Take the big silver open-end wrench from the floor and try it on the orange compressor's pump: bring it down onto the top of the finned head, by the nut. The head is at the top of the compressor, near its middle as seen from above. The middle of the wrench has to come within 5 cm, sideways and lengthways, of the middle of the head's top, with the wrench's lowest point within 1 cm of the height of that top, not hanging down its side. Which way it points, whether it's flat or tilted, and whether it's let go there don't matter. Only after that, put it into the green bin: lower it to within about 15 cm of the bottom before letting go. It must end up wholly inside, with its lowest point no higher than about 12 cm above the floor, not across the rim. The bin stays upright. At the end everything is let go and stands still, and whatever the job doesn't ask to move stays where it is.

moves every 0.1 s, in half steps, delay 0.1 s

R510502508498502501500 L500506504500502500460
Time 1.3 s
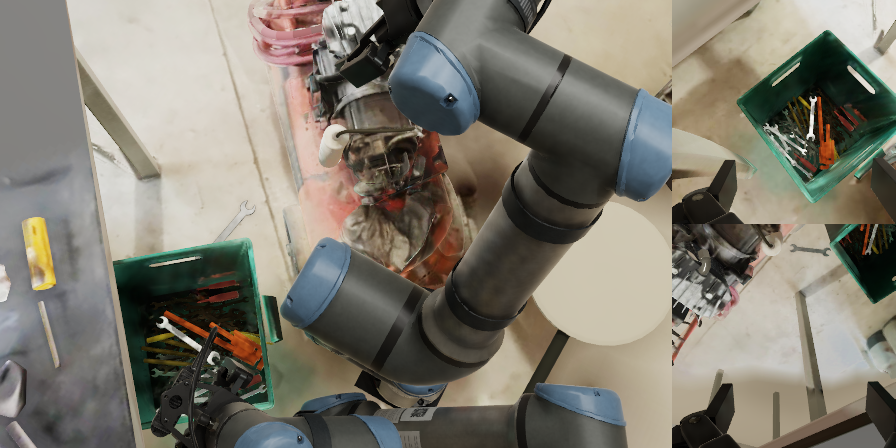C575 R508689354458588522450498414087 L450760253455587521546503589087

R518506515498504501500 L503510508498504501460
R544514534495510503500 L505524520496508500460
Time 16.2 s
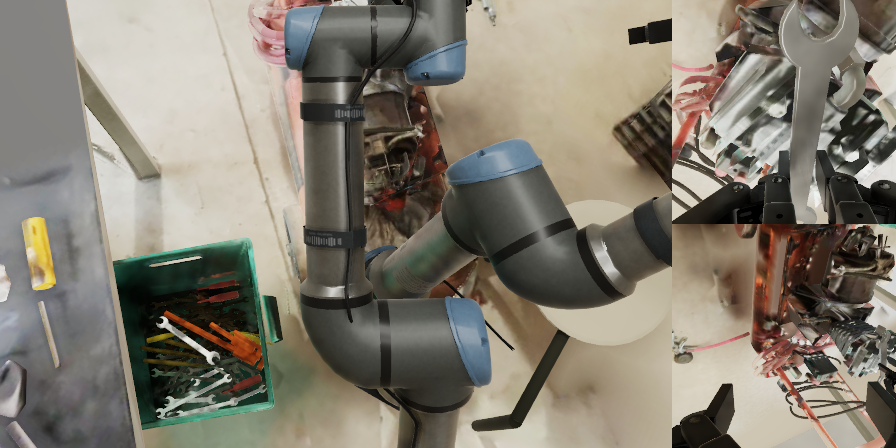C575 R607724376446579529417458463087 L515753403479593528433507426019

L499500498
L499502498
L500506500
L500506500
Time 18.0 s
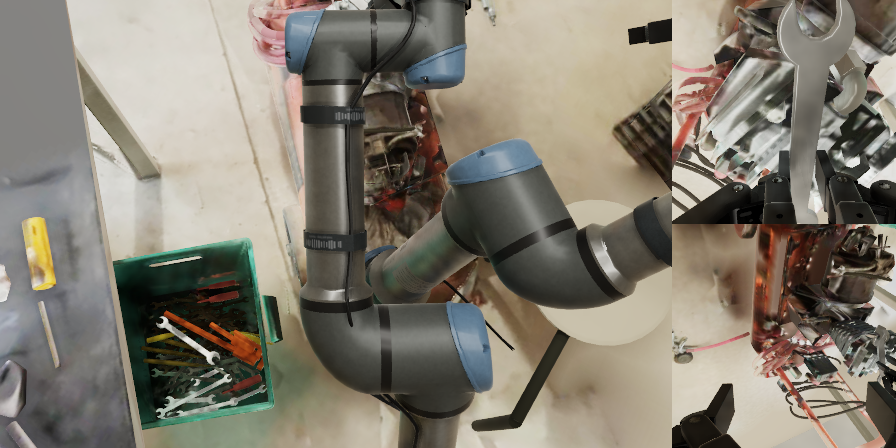C575 R607724376446579529417458463087 L515754402479593529433508426019

L499504503
hold
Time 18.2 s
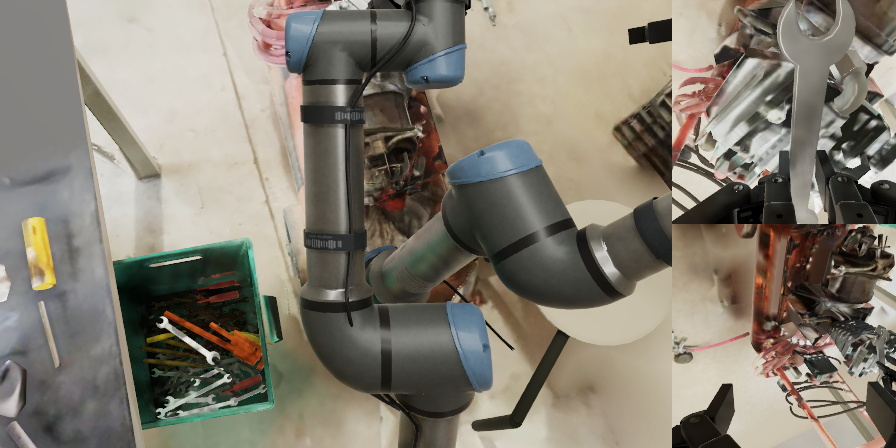C575 R607724376446579529417458463087 L515754403479593529433508426019

hold
hold
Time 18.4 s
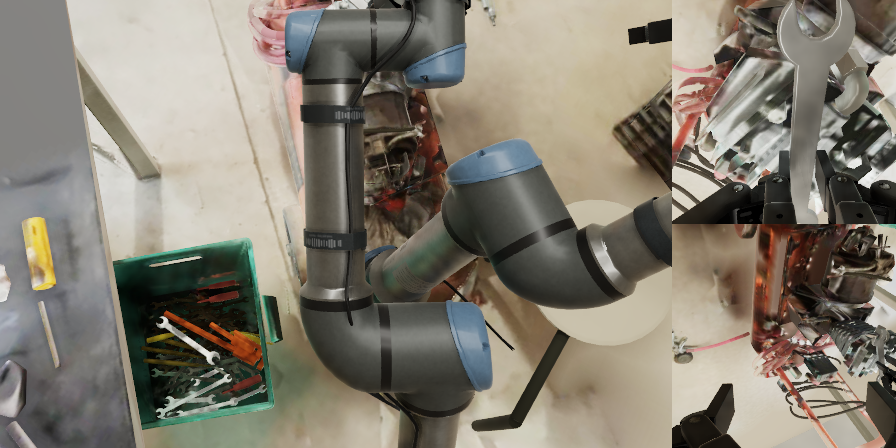C575 R607724376446579529417458463087 L515755403479593529433508426019

L496494493502498499490
L491486489503496498490
L478466471503488498490
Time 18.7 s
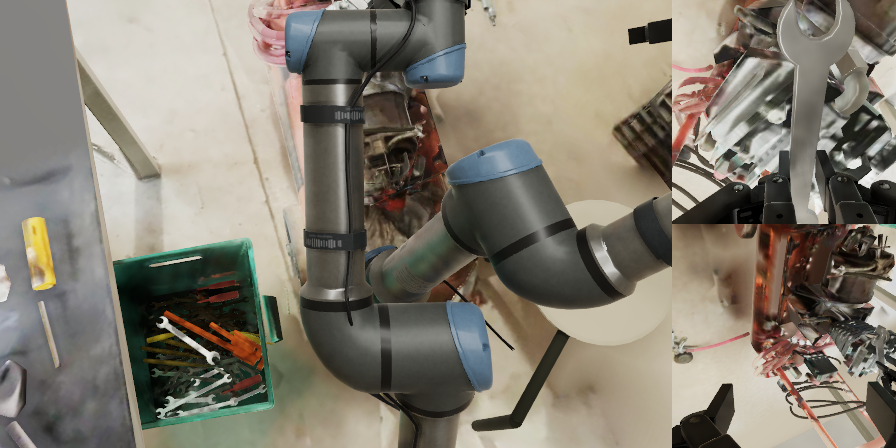C575 R607724376446579529417458463087 L514755402479593529434508426019

L467448462505480497490
L443442434505466497490
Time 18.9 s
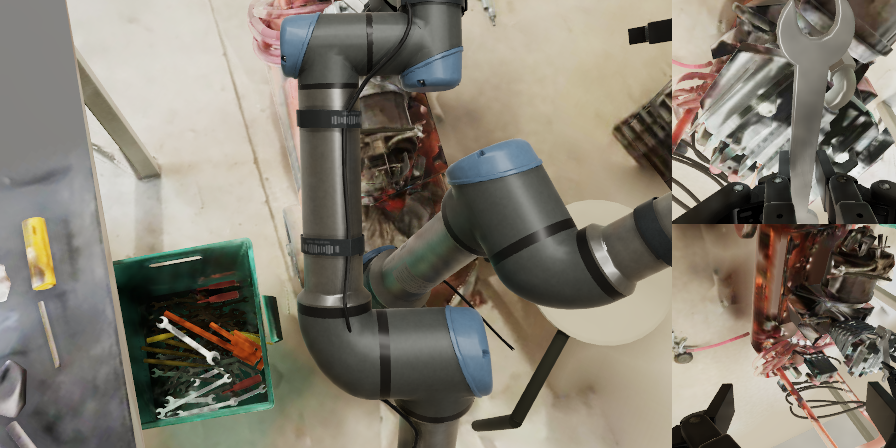C575 R607724376446579529417458463087 L512752400478593529437509423019

L425444417509458495490
L410474400507450496490
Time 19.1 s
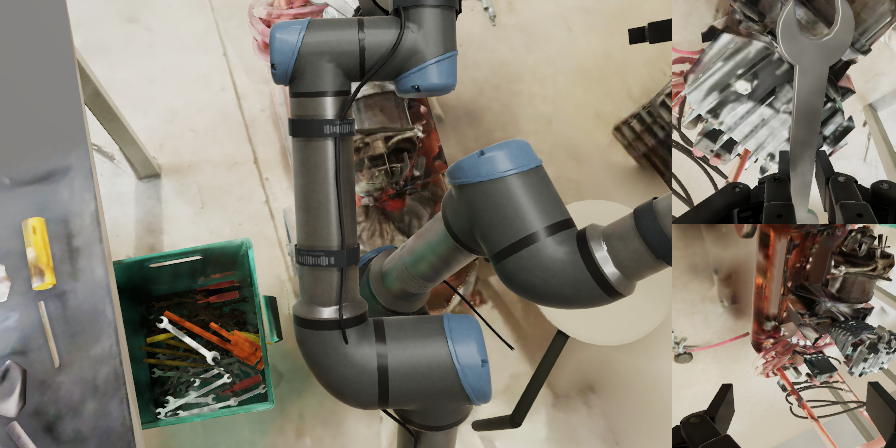C575 R607724376446579529417458463087 L507747394476593528446511417019

L407500400506448494490
L406530401502446496490
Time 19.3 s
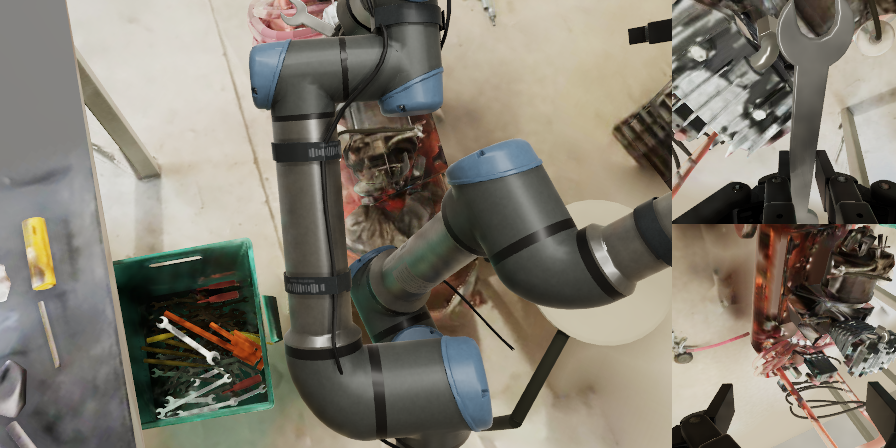C575 R607724376446579529417458463087 L499745385474593526460514409019

L408544404501446494490
L410560408500446496490
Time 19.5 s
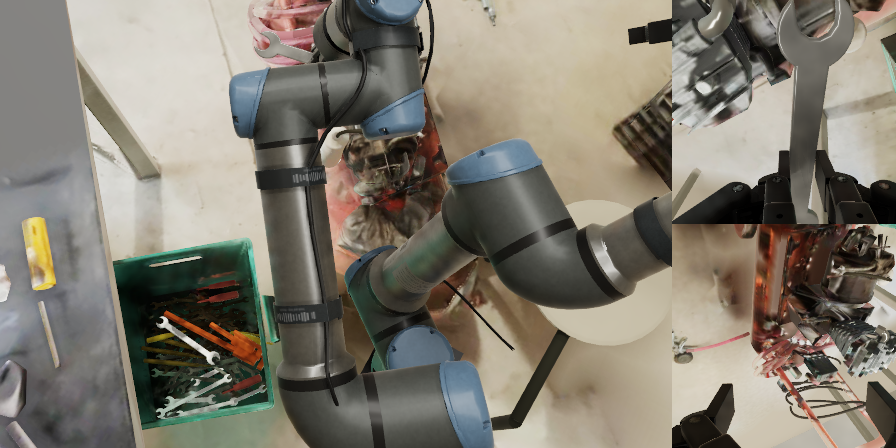C575 R607724376446579529417458463087 L491748376471593522476515404019

L411566409500446496490
L413572413501446497490
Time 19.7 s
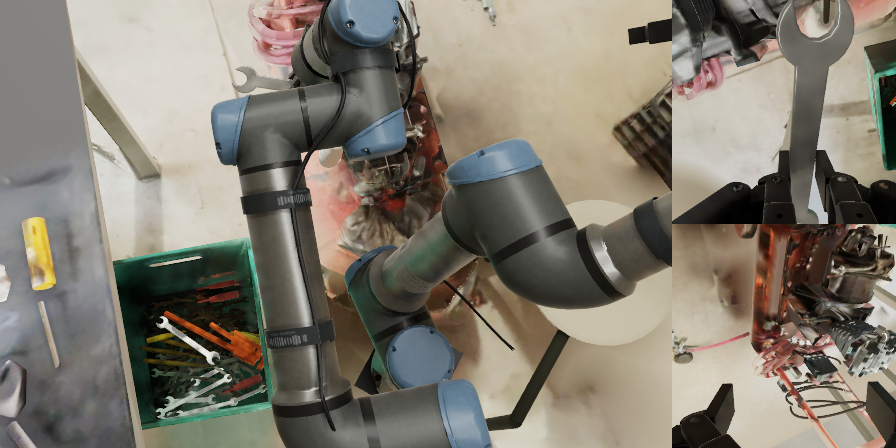C575 R607724376446579529417458463087 L482754368469594516493515401019

L418576412501446497490
L422582412502446499490
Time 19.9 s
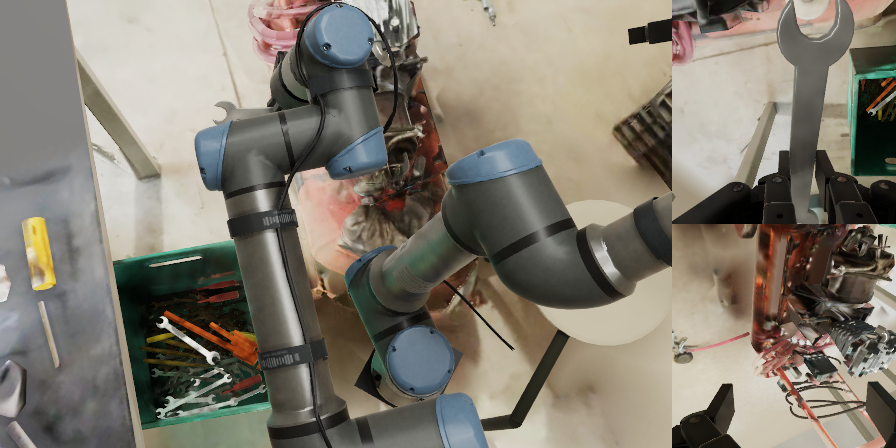C575 R607724376446579529417458463087 L475761360468594511510515402019

L427584409502446499490
L434590409503446501490
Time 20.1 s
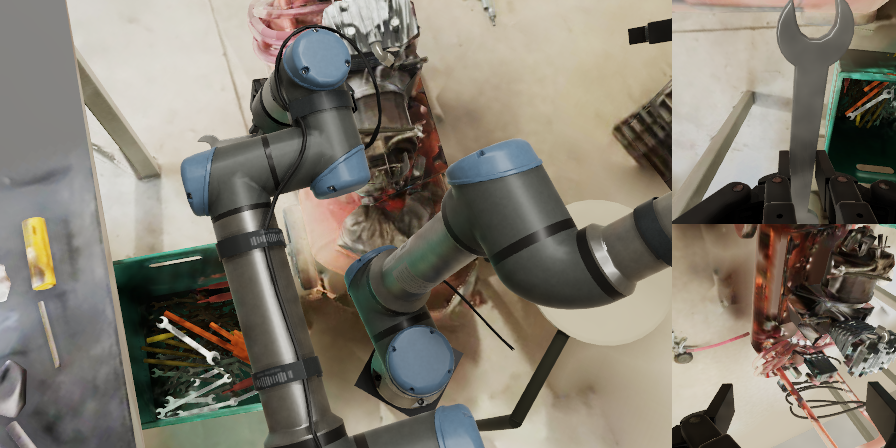C575 R607724376446579529417458463087 L468769352467594505527515405019

L443592411503446501490
L454600413503446501490
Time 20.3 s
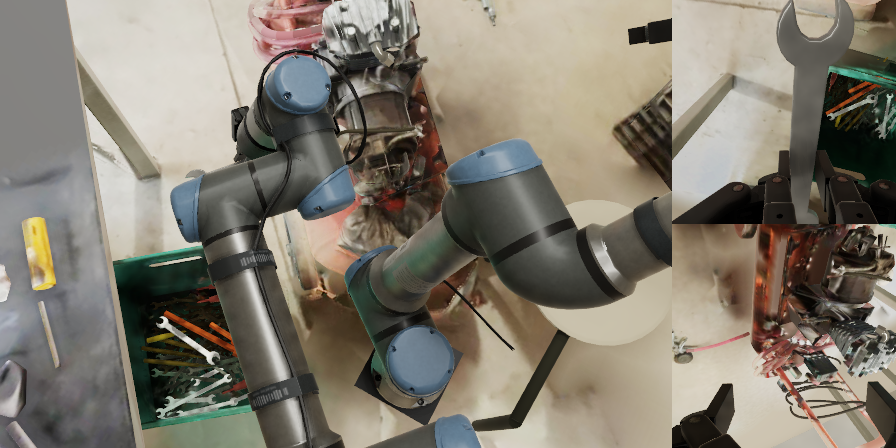C575 R607724376446579529417458463087 L462777344466594500543515411019

L460602416503446501490
L469608420503446501490
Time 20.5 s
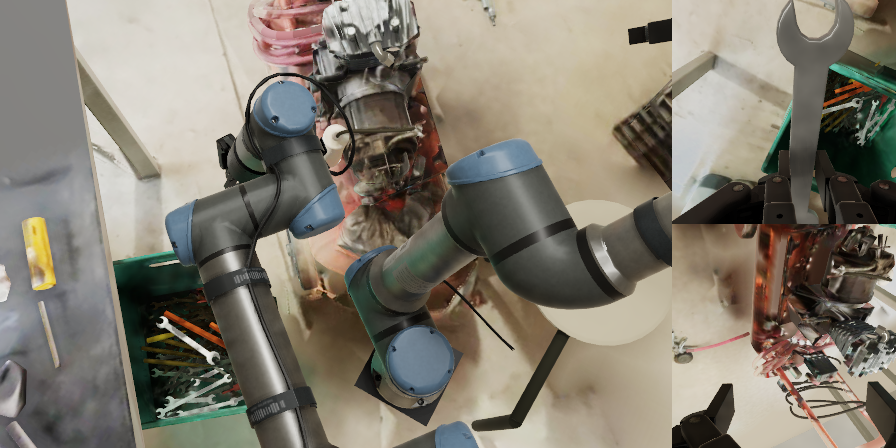C575 R607724376446579529417458463087 L457787336467594495558516420019

L472610421501444502490
L474612420503444501490
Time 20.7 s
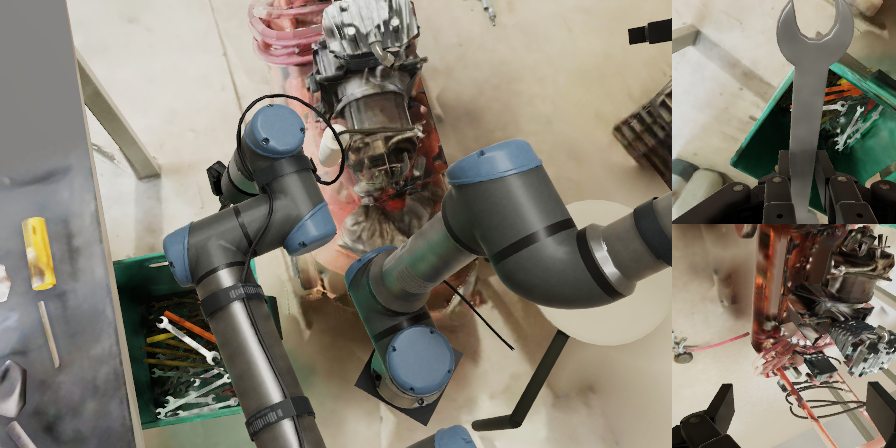C575 R607724376446579529417458463087 L455797329468594490571517431019

L472612416503446501490
L472612414504448500490
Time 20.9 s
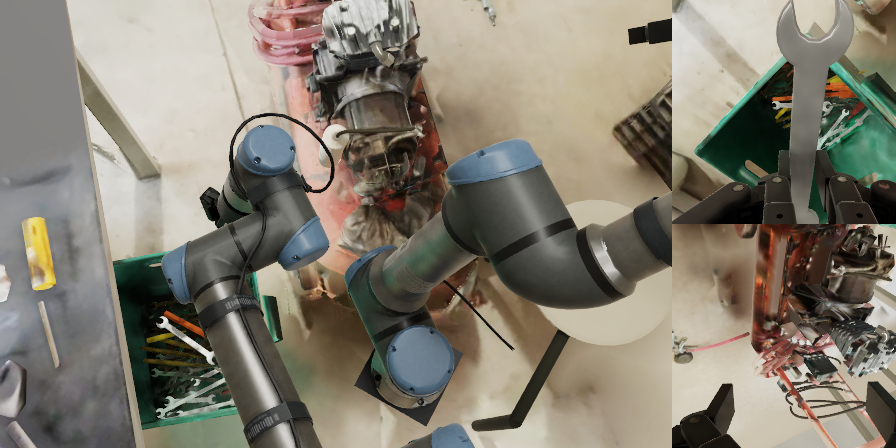C575 R607724376446579529417458463087 L452807322470594485582517445019

L471612412504446500490
L470610413504446500490
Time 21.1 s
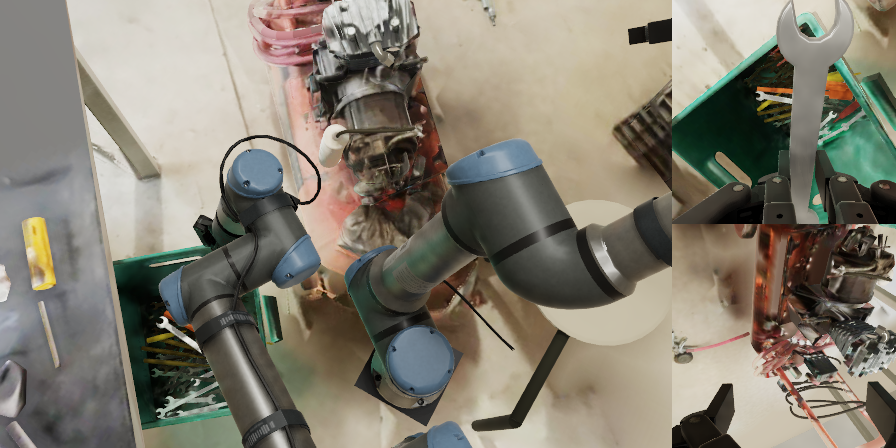C575 R607724376446579529417458463087 L450818314473594481590518459019

L467610412504446500490
L465610421505446497490
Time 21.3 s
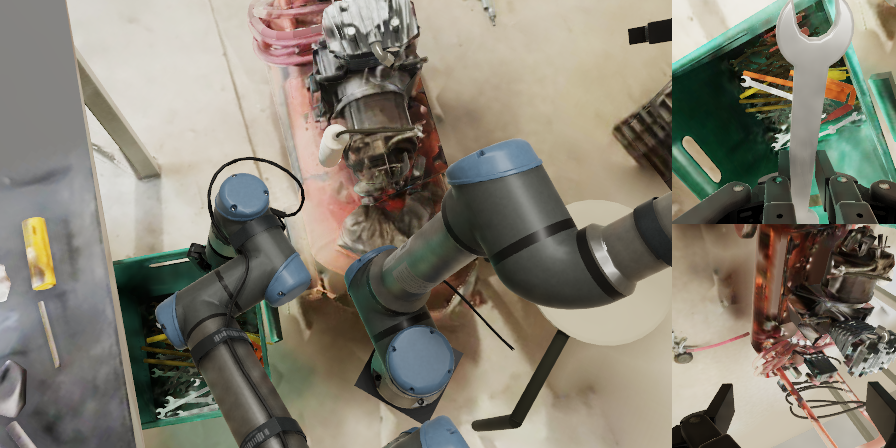C575 R607724376446579529417458463087 L447828306476595478595518476019

L465612425505446497490
L467614438506446499490
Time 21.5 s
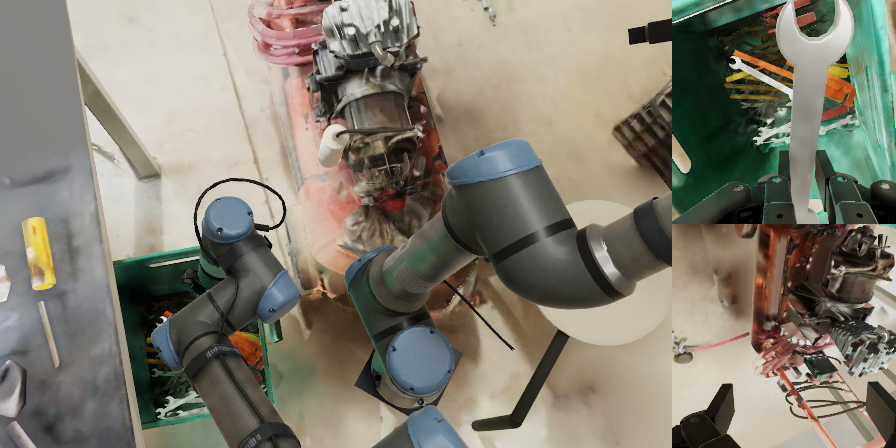C575 R607724376446579529417458463087 L443838299481595476598518493019

L467620443504446500490
L473630453504446502490
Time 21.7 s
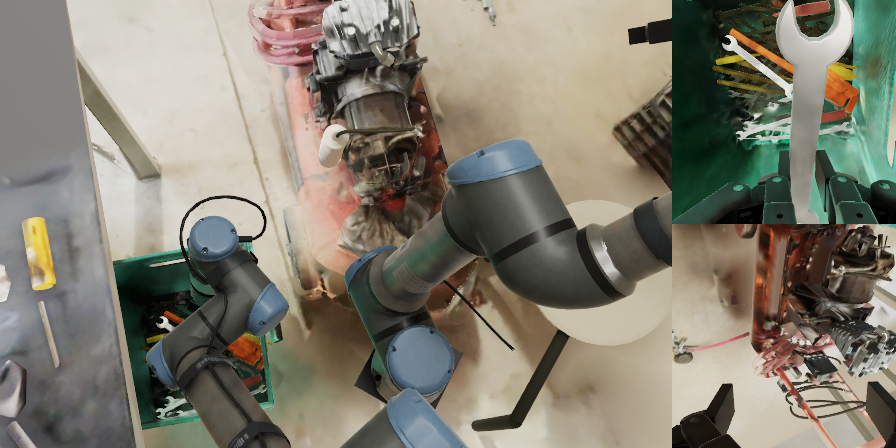C575 R607724376446579529417458463087 L440848293486596475598517510019

L481636458502448503490
L494638468500452504490
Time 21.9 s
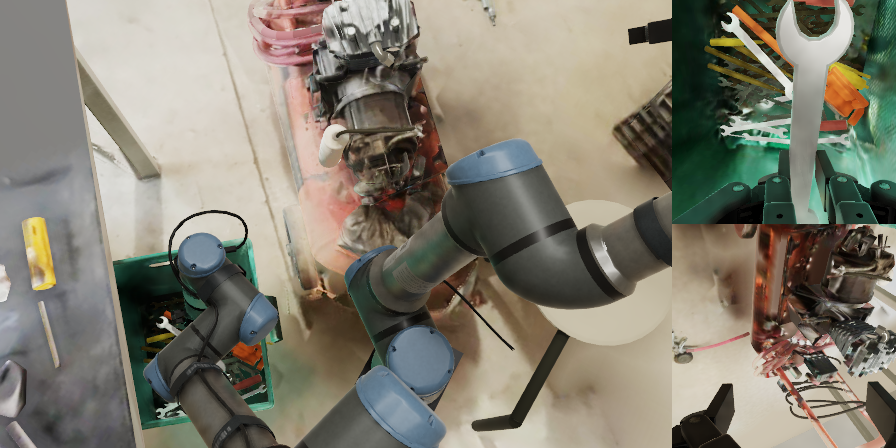C575 R607724376446579529417458463087 L438860289489596473595518527019

L502636473499456503490
L512622481497462502490
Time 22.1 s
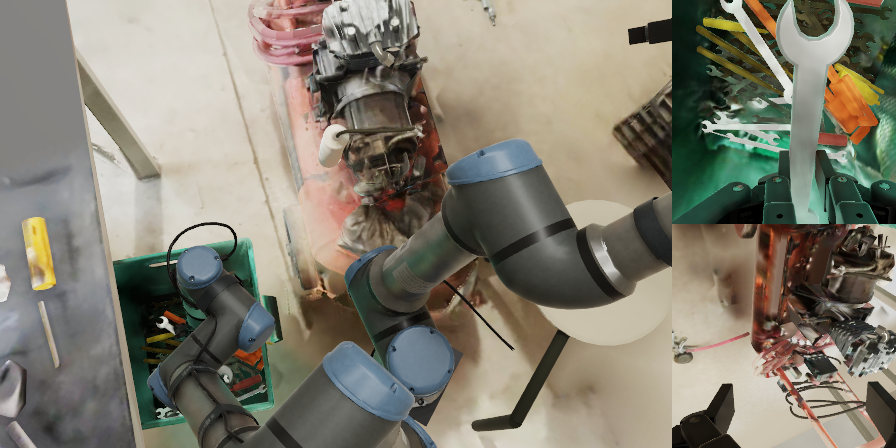C575 R607724376446579529417458463087 L437873286492596472589519541019

L515608486494468501490
L515584491492476503490
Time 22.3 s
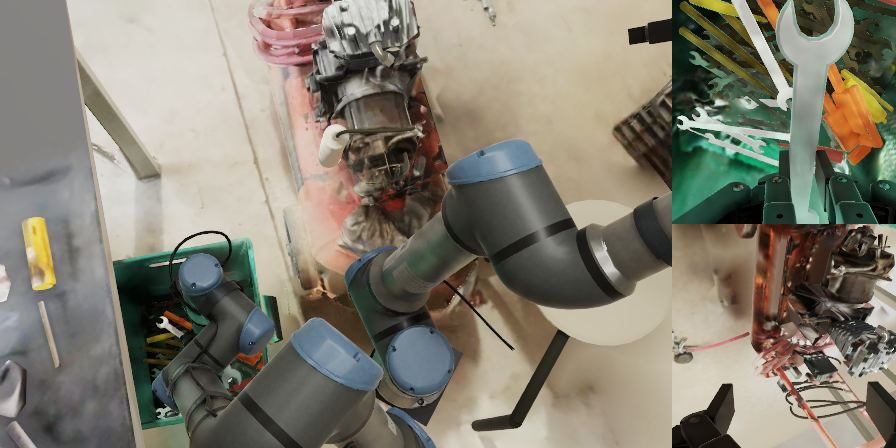C575 R607724376446579529417458463087 L438884284495595470584520551019

L513568494492480503490
L508542497495488503490
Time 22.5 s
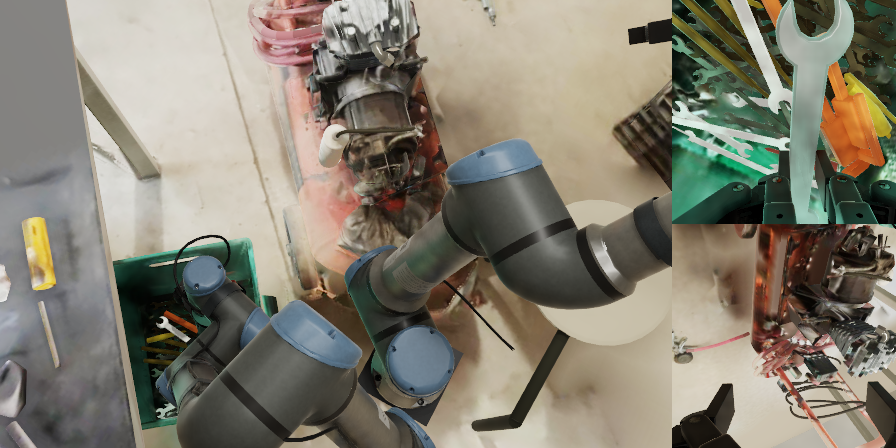C575 R607724376446579529417458463087 L440892283497594467580522556019

L506528501496492500490
L503512501
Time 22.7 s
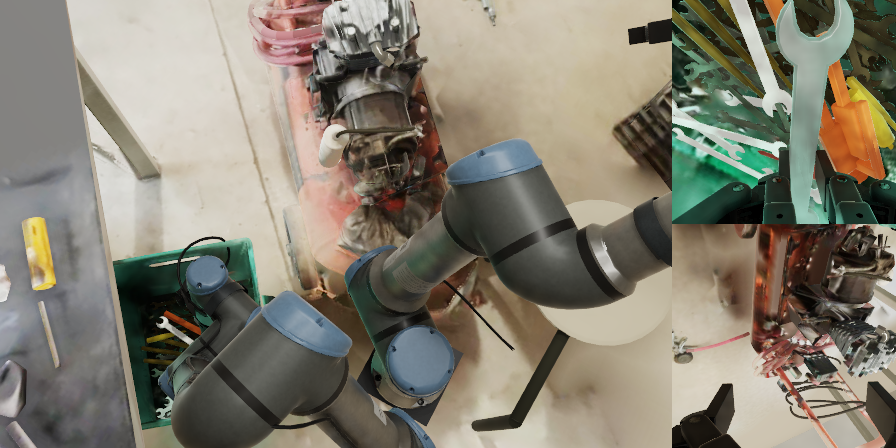C575 R607724376446579529417458463087 L440895283497594466577524559019

L501506502
hold
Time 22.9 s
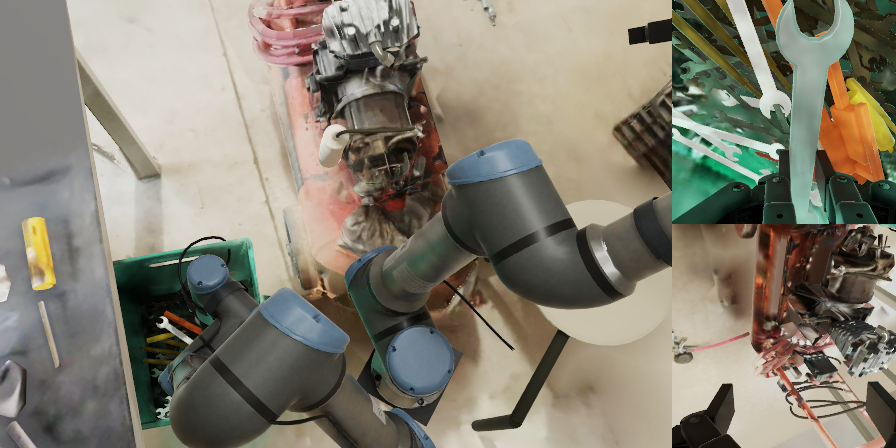C575 R607724376446579529417458463087 L441896283498594465577524560019

hold
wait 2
L498500501501500502531
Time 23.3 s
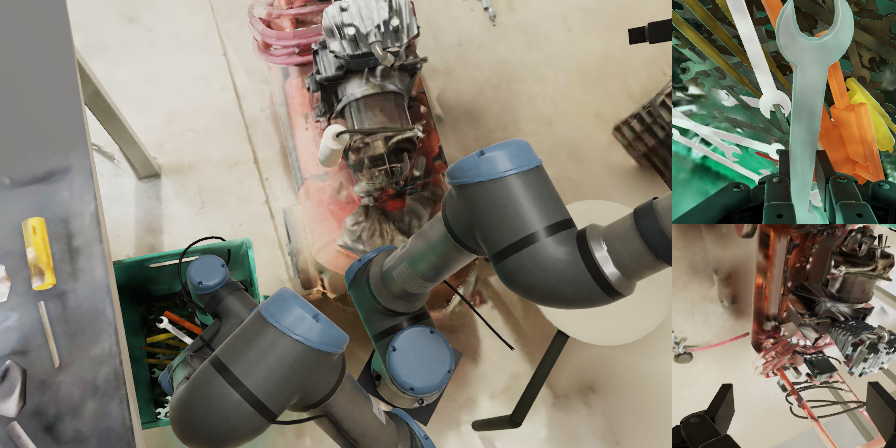C575 R607724376446579529417458463087 L441897283498594465577524559019

L500500500501500502531
L500500500500500500531
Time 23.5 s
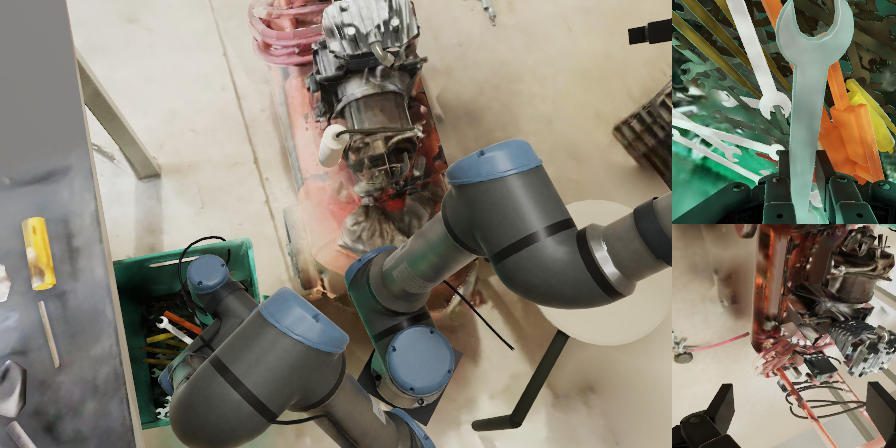C575 R607724376446579529417458463087 L440897284497594465577524560024

L502500499499500498520
L500498500500500500507
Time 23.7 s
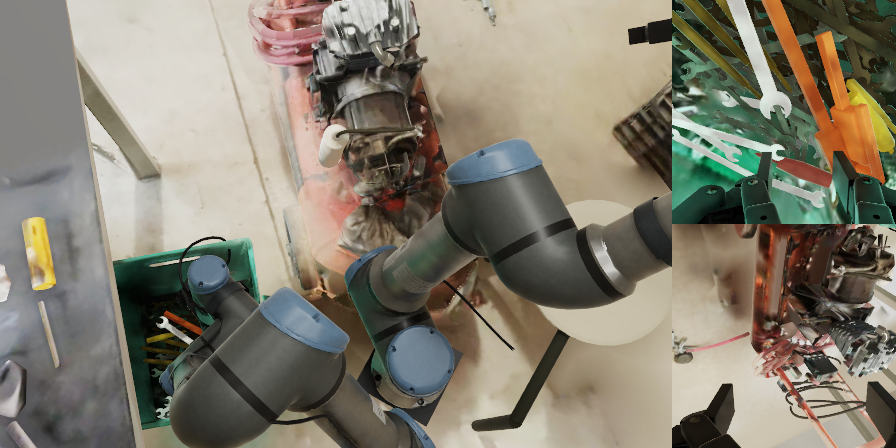C575 R607724376446579529417458463087 L441897283498594465577524560046

hold
hold
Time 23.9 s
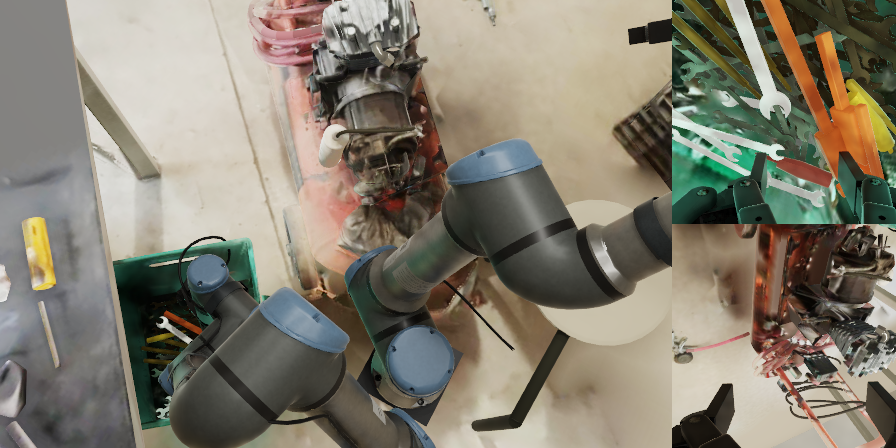C575 R607724376446579529417458463087 L441897283498594465577524559050

hold
hold
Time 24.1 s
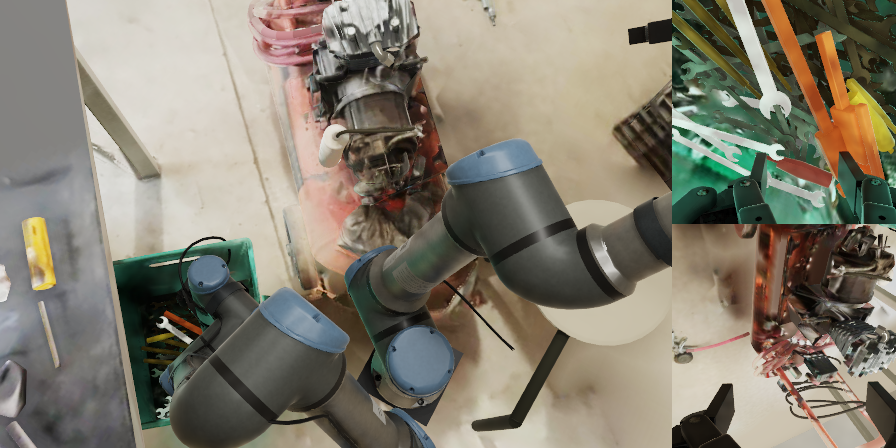C575 R607724376446579529417458463087 L441896283497594465577524560050

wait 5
L498490501502502499500
L496478500503506498500
L490448504506514499500
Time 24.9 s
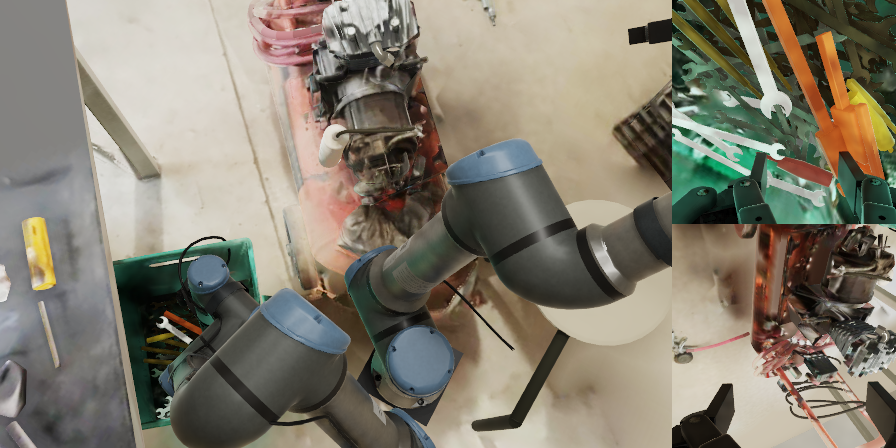C575 R607724376446579529417458463087 L440895284497594466577524559050

L486426504508522497500
L484396512510530496500
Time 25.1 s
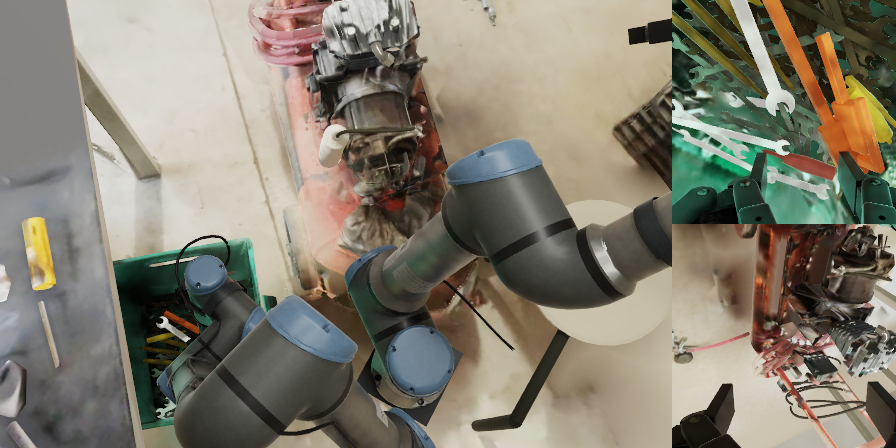C575 R607724376446579529417458463087 L439890284496595468580522556050

L485380514509536495500
L492368521504540495500
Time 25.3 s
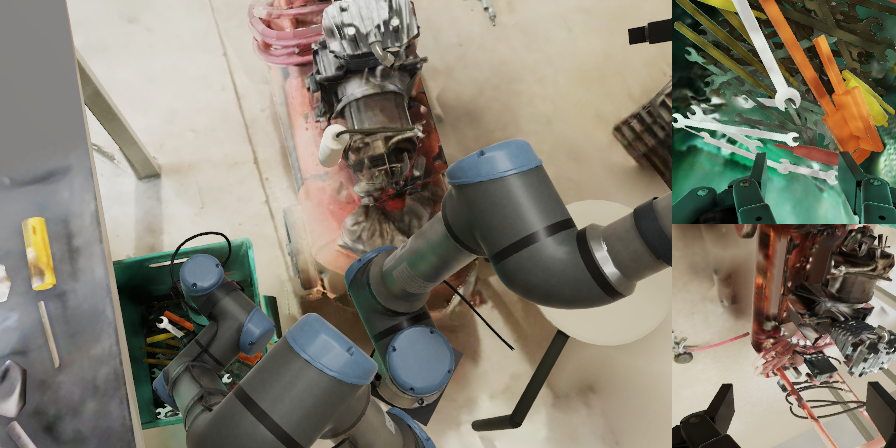C575 R607724376446579529417458463087 L438881285494596471585520548050

L497366525502544496500
L506382529501542497500
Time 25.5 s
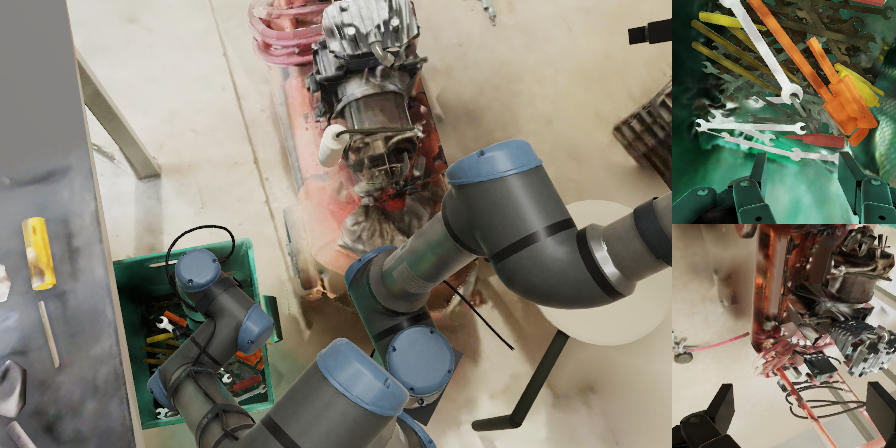C575 R607724376446579529417458463087 L437869287492596473591518537050

L512396528499538498500
L514422527499530498500
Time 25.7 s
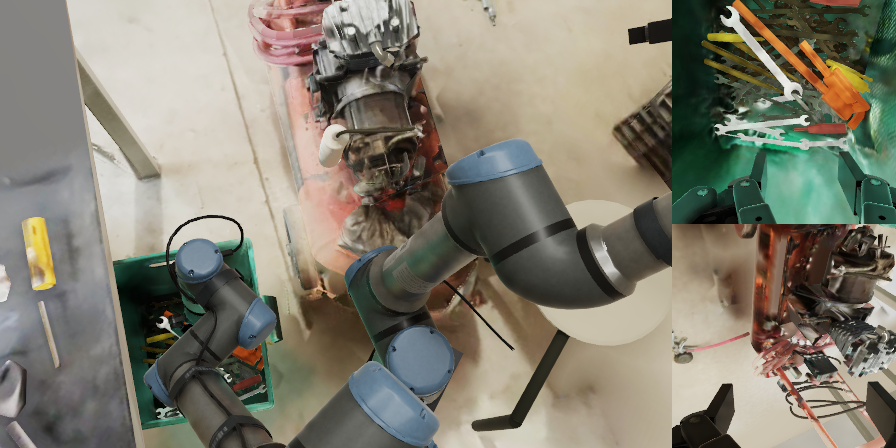C575 R607724376446579529417458463087 L438858289490596474595517525050

L515438524497526499500
L509462515500518500500
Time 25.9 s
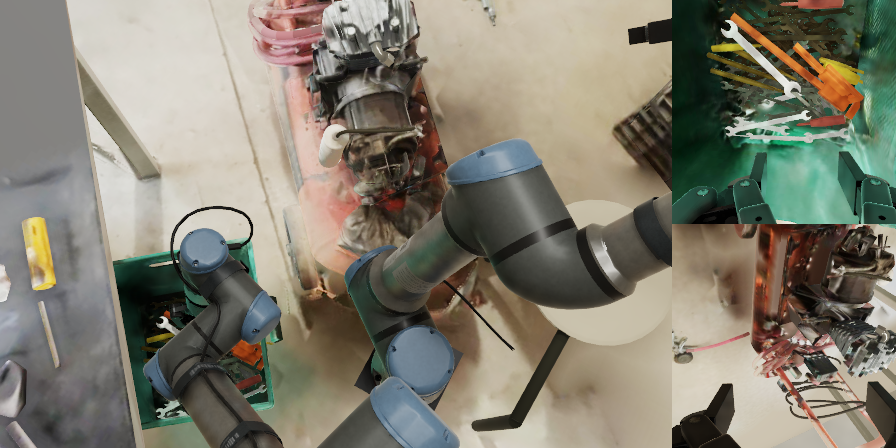C575 R607724376446579529417458463087 L439851291488596475597517515050

L507474512500512500500
L501488506
